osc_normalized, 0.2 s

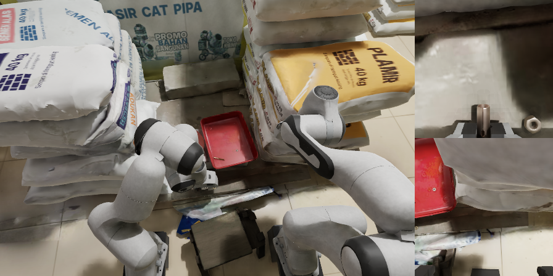R 332 -319 423, 1 2 -100, 2 -100 -2, 78. L 293 90 31, 0 2 -100, -5 -100 -2, 10. Camera -152 43 1302, 50 -1 -87, -5 -100 -2

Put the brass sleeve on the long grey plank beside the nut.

[0.000, 0.000, 0.000, 0.000, 0.000, 0.000, -0.99, -0.003, -0.001, -0.002, 0.000, 0.000, 0.000, 0.83]
